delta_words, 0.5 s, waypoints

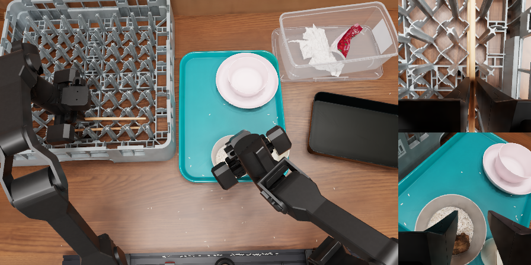R 92 790 245, -23 72 65, 83 -20 51, 34. L -317 791 326, 26 97 1, 4 0 -100, 4. Camera 911, -1 94 34, 100 2 0

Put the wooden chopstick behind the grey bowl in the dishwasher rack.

R left 50 down 29 near 61 tipaway 2 ccw 11 close 1 L left 9 down 53 away 1 tipleft 1 close 4
